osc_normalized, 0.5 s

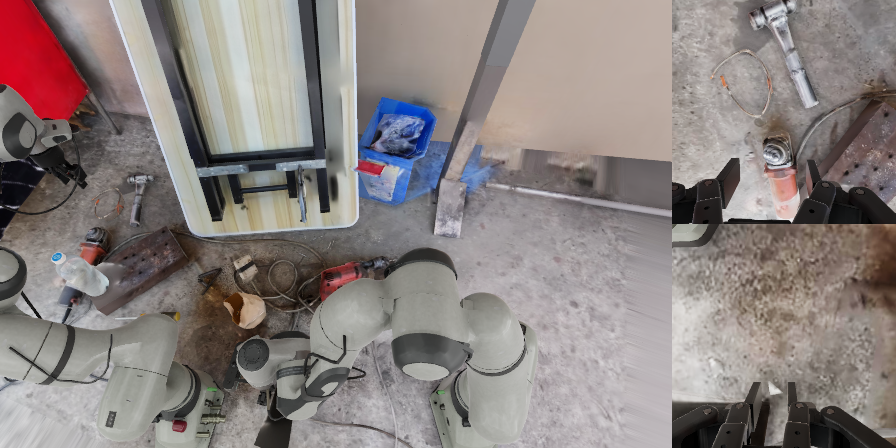R 34 157 22, 1 5 -100, 98 -20 0, 25. L 562 773 274, 0 0 -100, -29 -96 0, 60. Camera -159 -46 1240, 51 2 -86, 1 -100 -1

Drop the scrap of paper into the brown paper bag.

[0.003, 0.001, -0.066, 0.000, 0.000, 0.000, 0.42, 0.000, 0.000, 0.000, 0.000, 0.000, 0.000, -0.36]
